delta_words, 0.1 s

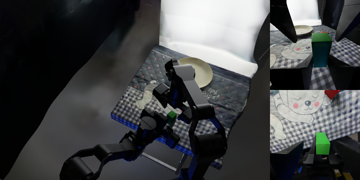R 150 841 473, 0 100 -2, 68 -1 -74, 71. L 147 889 463, 71 30 64, 67 -1 -74, 24. Camera 959, 0 82 57, 100 0 0

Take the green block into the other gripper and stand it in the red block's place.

R right 23 up 27 away 19 tipaway 0 open 1 L close 10
